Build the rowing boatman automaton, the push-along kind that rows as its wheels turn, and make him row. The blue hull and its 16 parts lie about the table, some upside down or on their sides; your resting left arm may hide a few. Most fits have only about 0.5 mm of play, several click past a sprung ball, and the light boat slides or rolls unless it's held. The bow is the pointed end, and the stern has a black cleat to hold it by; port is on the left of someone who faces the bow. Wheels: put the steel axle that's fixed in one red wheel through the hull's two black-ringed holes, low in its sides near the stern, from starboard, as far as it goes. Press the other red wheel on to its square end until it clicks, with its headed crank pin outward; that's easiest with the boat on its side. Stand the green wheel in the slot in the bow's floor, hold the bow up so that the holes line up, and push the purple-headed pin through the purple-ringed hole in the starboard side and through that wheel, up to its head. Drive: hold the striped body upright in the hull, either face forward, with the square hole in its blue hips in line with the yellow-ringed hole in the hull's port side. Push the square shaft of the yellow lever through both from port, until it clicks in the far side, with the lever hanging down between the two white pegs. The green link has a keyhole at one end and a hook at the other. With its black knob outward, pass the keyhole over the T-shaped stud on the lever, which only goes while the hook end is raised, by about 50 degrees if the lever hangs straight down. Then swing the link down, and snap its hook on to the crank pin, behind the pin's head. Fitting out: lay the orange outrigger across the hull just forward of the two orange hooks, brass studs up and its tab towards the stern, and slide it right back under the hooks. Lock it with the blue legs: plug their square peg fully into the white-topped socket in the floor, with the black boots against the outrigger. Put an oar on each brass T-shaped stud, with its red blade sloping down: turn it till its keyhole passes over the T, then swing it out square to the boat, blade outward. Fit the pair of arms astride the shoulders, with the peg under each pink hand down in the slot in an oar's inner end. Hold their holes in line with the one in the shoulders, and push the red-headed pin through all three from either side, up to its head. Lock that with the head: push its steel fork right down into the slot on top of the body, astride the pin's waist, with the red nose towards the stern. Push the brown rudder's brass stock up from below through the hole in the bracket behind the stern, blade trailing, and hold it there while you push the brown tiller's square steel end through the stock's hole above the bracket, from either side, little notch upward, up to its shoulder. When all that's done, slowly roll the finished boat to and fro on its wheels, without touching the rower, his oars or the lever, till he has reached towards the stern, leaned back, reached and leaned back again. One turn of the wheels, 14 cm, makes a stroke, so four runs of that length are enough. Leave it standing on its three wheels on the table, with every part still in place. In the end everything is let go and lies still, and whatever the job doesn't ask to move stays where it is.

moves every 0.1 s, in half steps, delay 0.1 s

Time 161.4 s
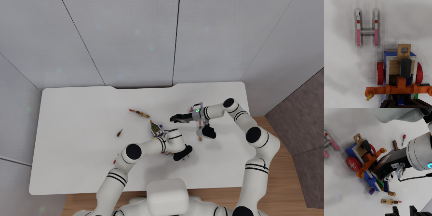C570 R513795341429570508430429502024e582703296 L500826325484596523417499444015e472722286

hold
hold
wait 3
L500502500498500498490
L500504500
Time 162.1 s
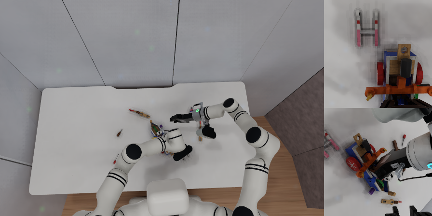C570 R513795341429570508430429502024e582703296 L501826325484596523417499444015e472722286

L498506502
L498506502
L500508500
L500508500
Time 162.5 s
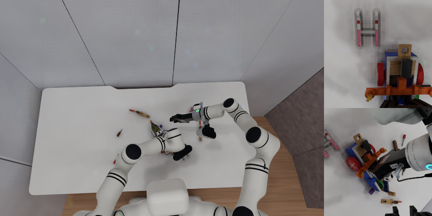C570 R513795341429570508430429502024e582703296 L500827325484596522417500444015e472722286

L500508500
L500500500
L500500500
hold
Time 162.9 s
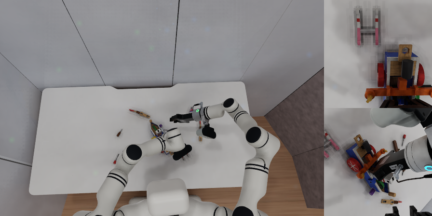C570 R513795341429570508430429502024e582703296 L500827326484596523417499444015e472723286

hold
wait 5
R500500500500500500506 L500502500500500500514
R500500500500500500506 L500502500500500500507
L500500500500500500505
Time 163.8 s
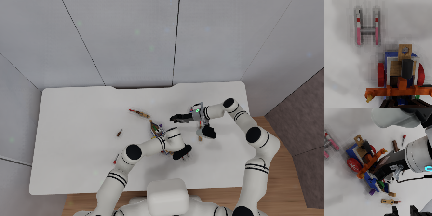C570 R513795341429570508430429502028e582703296 L500827326485596522417500444019e472723286

hold
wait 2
L500494498
L502490498
L502478498
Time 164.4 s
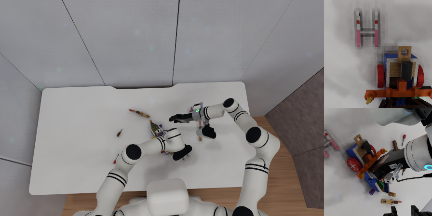C570 R513795341429570508430429502030e582703296 L500827325485596522417499444022e472722286

L504468497
L504460497
L504458497
L489442511507496495500
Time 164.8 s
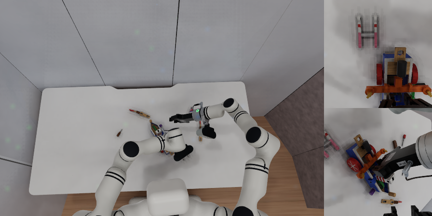C570 R513795341429570508430429502030e582703296 L501821324484596522417499444022e469718289

L473428523511494489500
R500502498498502500500 L442420549518490482500e389424535
R500502496496506498500 L424420563523486475500e362424524
R499504488491524493500 L411436570524486471500
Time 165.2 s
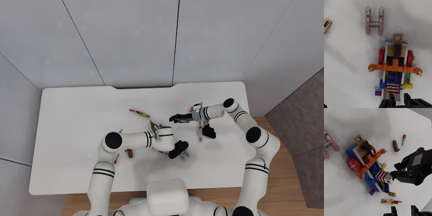C570 R513795340430571508429429504030e582700296 L493805331496595532423517439022e450707293

R500504484485542488500 L412456566522486468500
R503504474482560486500 L408486561520484470500
R504502470480572483500 L410506562518484468500
R503504462477576487500 L410536558516486466500
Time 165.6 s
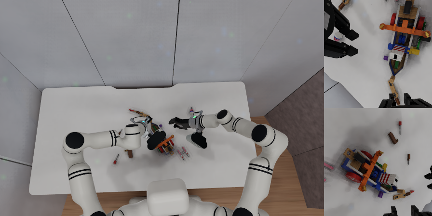C570 R513798335444580524433440544030e582691295 L478800344514587547436544437022e423705289

R498504464479578491500 L406556559516484466500
R503512458476578495500 L409578554514484467500
R503516454476578499500 L413592552512486469500
R506520452474578501500 L440582533507490477500
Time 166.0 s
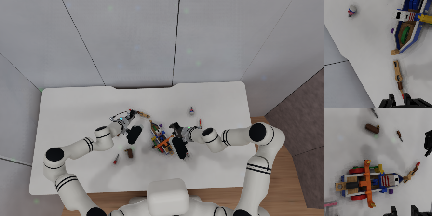C570 R512798328464585538471451583030e577687296 L461814357530576558455565439022e410715279

R510526449469576502500e458520511 L463558522504494484500
R506522448467574504500e455510509 L493526511503500490500
R496514453467570504500 L499504508
R497514455466572502500 L506498503
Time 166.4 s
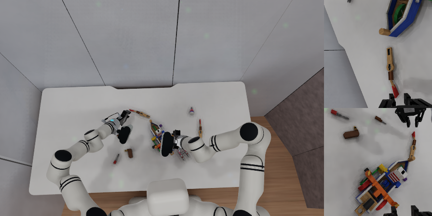C570 R513802320480592533518470594030e571691298 L455822359534573560461569439022e411721279

R501516458464572500500
R497514457464570498500
R501514458463570493500e475534503
R499512462469558492500e476536501
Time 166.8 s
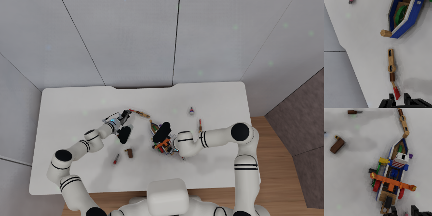C570 R513804311493599515565493576030e565694298 L456822359534572560461569439022e412721279

R506516464473548491500
R503510476485526494500
R499504492494508497500
R500502496
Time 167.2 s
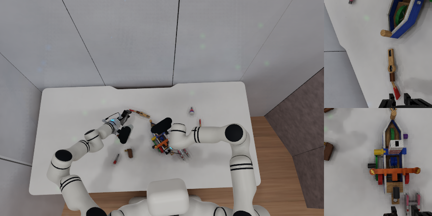C570 R513806306500600501583499556030e561699298 L456822359534572560461569439022e412721279

hold
hold
hold
L508506503
L513512506
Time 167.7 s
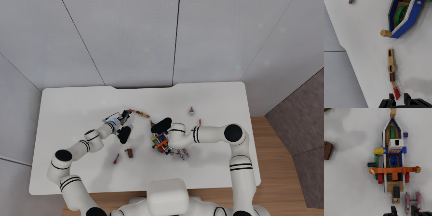C570 R513806306500600500583499556030e561699298 L456822360534572560461569439022e412721279

L531526510
L541536515
L542536515
L534530516
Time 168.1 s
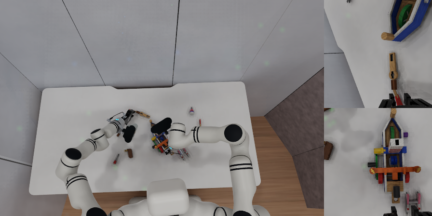C570 R513806306500600500583499556030e561699298 L461827362534572560462569438022e419726281

L522522517
L516518516
L510512513
L509508507
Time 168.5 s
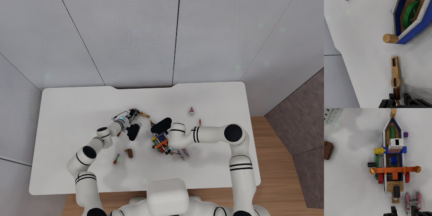C570 R513806306500600500583499556030e561699298 L465832366534572560462569438022e429729284

L506504503
hold
hold
hold
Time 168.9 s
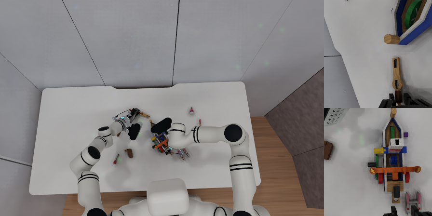C570 R513806306500600500583499556030e561699298 L466833366534572560462569439022e432730284

L500500500500500500479
L500500500500500500479
L500500500500500500490
L500502498500500500491
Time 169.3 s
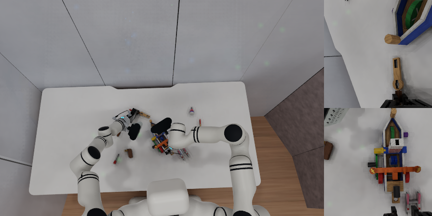C570 R513806306500600500583499556030e561699298 L466833366534572560462569439011e432730284

L500502498500500500491
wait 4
L500494500
R500500498 L500488500
R500500498500502500500 L496472500
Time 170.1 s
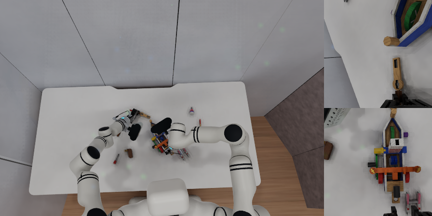C570 R513806306500600500583500556030e560699298 L467833365534572560461569439011e430729284

R498500498500504498500 L490458499
R498500498 L481440472496498502491
L470430444492498503490
L463420425488498503490
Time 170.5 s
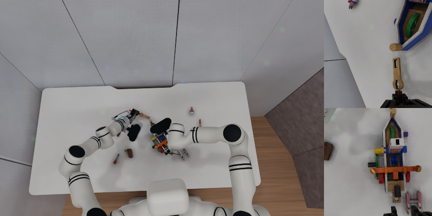C570 R513806306501600500584499555030e560699298 L466823361534574558460568438011e419722282

L456418414487500505490
L465436437491500505490
L474458461e463468471
L486480482e480490481
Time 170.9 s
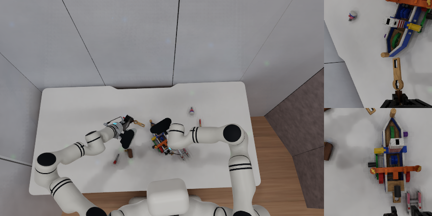C570 R513806306501600500584499554030e560699298 L461809346533579553458562433011e403712275

L493496495
L494500501
L496498503
L496498503
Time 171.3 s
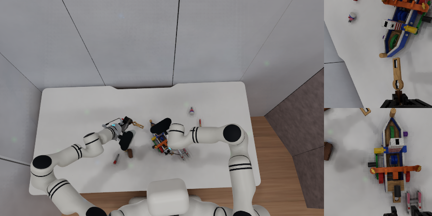C570 R513806306501600500584499554030e560699298 L460808345532579552458561433011e401711273

L498498504
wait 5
R498510504
R495518507
R490536517
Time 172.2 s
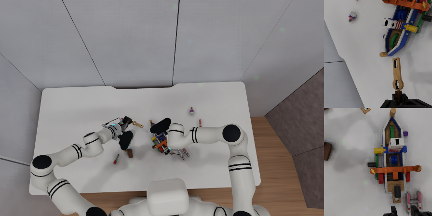C570 R513807306501600500584499554030e559700298 L459808345532579553458562433011e401711273

R485550522
R488550517
R491544507
R496538503
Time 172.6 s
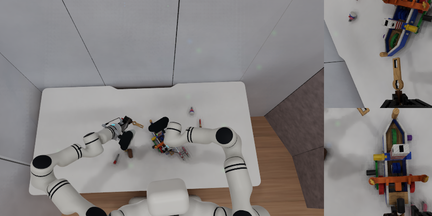C570 R510816310501600501584499554030e555706297 L459808345532579553458562433011e401711273

R498532500
R500522498
R500514500
R500506502
